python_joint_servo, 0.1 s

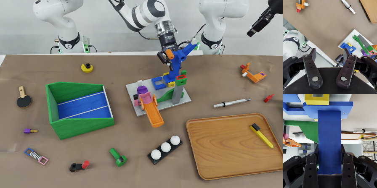R joints 36 16 37 -125 -99 127 -52, 321 153 110, 83 26 -50, -30 95 -1, 40. L joints -17 -35 16 -125 -7 84 -51, 333 421 341, -12 -28 -95, 80 -59 7, 64. Camera 1030 -45 896, -58 3 -82, 2 100 2
right.servo_j([0.622, 0.274, 0.641, -2.179, -1.720, 2.214, -0.906])
right.gripper.move(0.040)
left.servo_j([-0.298, -0.619, 0.273, -2.176, -0.125, 1.465, -0.899])
left.gripper.move(0.064)

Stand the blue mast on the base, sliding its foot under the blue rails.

right.servo_j([0.636, 0.328, 0.635, -2.159, -1.742, 2.195, -0.885])
right.gripper.move(0.000)
left.gripper.move(0.065)
